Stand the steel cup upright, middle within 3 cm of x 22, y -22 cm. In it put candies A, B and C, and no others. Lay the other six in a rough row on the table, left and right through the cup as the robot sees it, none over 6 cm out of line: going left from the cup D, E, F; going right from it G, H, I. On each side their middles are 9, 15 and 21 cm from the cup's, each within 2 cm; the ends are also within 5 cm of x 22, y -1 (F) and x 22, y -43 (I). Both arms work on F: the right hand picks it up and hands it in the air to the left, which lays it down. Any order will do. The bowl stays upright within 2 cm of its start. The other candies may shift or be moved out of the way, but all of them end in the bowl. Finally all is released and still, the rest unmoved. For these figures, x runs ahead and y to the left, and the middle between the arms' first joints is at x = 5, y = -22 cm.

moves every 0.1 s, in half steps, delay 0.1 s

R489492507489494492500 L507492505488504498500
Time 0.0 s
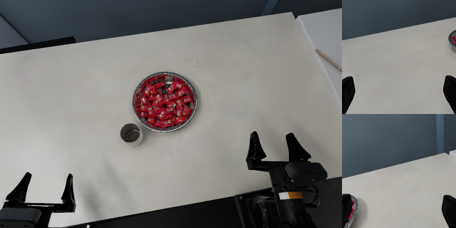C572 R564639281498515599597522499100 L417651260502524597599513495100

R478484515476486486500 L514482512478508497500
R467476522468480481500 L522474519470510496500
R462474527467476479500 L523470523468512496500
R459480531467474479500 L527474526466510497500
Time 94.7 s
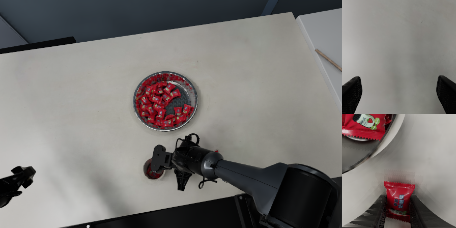C572 R509690267502600500519500598025 L395654257488591540582486555084

R498502500
hold
R500500500500502500536
R500498500500502500536
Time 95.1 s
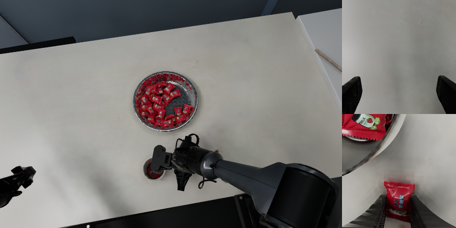C572 R509690267502600500519500598030 L395654257488591540582486555084

R500464500500502500524
R500432502500502500505
R494422511500510502500
R493428519500518500500
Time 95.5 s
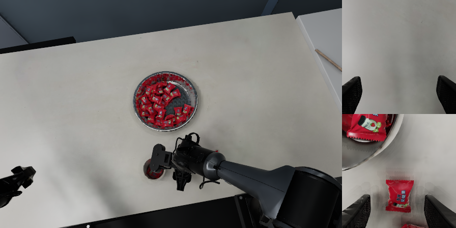C572 R508685267501600500520500598059 L395654257488591540582486555084

R492456531500530500500
R492474539498540498500
R491486547498546498500
R491494547498548498500
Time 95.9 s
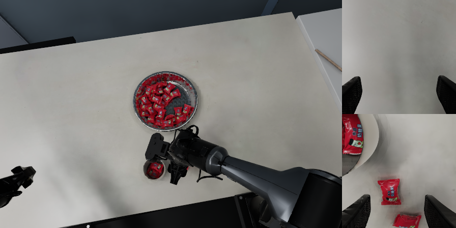C572 R505679272500600500536500593059 L395654257488591540582486555084

R489496547498548498500
R489496547498546498500
R489494549498546498500
R491494549498546498500
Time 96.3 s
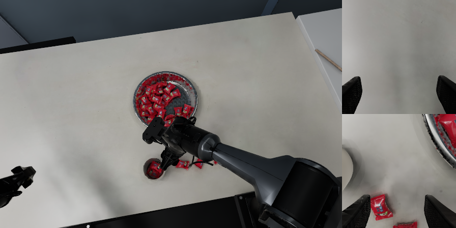C572 R503679280500600500559500581059 L395654257488591540582486555084

R491494549498548498500
R491496547498548498500
R491496547498548498500
R491496547498546498500
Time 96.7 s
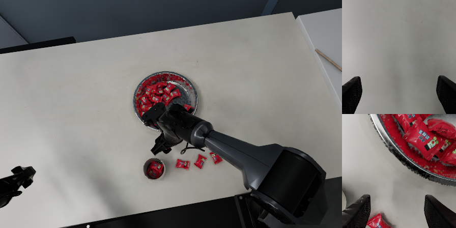C572 R500679288500600500578500563059 L395654257488591540582486555084

R491494549498546498500
R491494549500546498500
R492494545498544498500
R494494540498540498500
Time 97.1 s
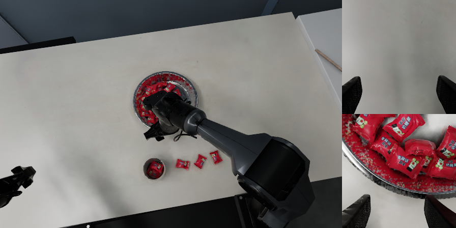C572 R497679295500600500591500541059 L395654257488591540582486555084

R497494534499532496500
R503494521499522496500
R504494517500516498500
R503494519500516498500
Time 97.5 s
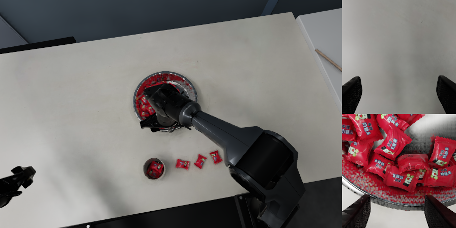C572 R496679300500600499597500526059 L395654257488591540582486555084

R503492523500516498500
R503492523500518498500
R503492521499518496500
R504494517499514496500
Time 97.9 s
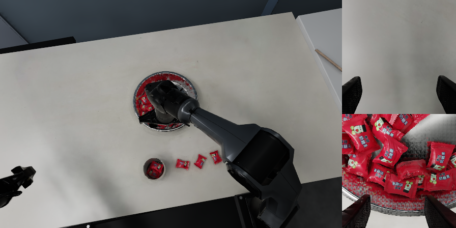C572 R495679302500600499599500517059 L395654257488591540582486555084

R507494511499508496500
R509494507
R509494505
R509492505
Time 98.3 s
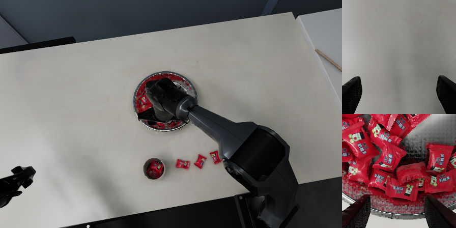C572 R494679303500600499599500513059 L395654257488591540582486555084

R509494505
R507494505
R505496505
R502498502
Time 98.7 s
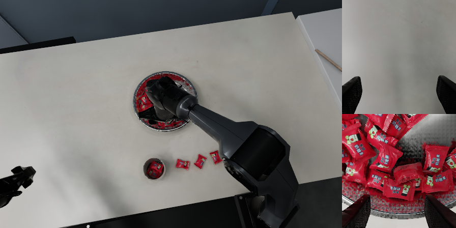C572 R495679304501600498599499512059 L395654257488591540582486555084

hold
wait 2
R500516498500508500492
R500528498500516500492
R502536498502518500495
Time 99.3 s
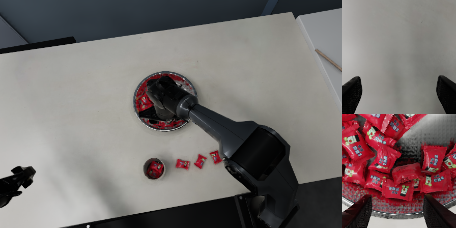C572 R495679304502600498599498510055 L395654257488591540582486555084

R503536496502514500500
R498530498502508502500
R496526499
R496524499
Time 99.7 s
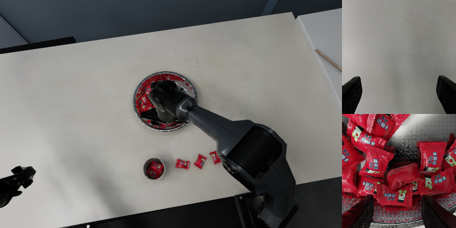C572 R496683304503600498600497502052 L395654257488591540582486555084

R496524499
R496526497
R496524497
R496518497
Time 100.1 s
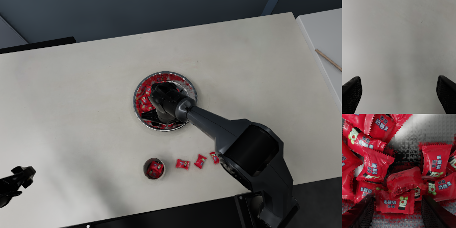C572 R496686304503600498600497502052 L395654257488591540582486555084

R496512497
R496508497
R496508497
R496506497
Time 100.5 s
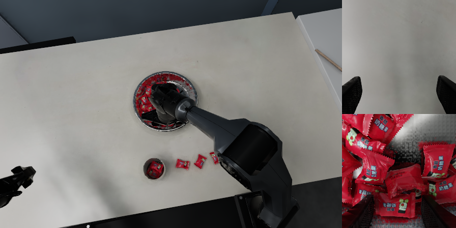C572 R496687304502600499600498502052 L395654257488591540582486555084

R499504496
R499504496
R499504496
R501504496
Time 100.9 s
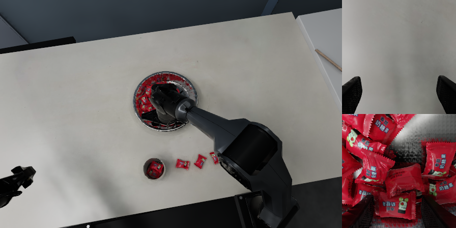C572 R496688304502600499600498502052 L395654257488591540582486555084

R500502498
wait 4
R500502498500500500495
R500502498500500500495
R502502498498500498492
R502502498498500498492
R502502498498500498492
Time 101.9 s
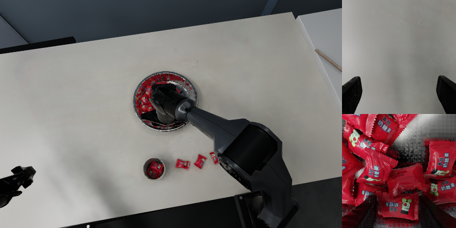C572 R496688304501600499600499502045 L395654257488591540582486555084

R502500500500500500492
R502500500500500500495
R500502500500500500495
R501458494500500500506
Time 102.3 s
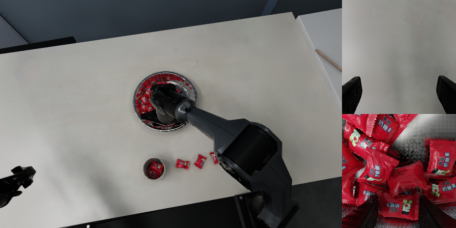C572 R496688304501600499600499502043 L395654257488591540582486555084

R501416490502500502500
R496390483504496503500
R482374485507492507500
R457402476509478509500
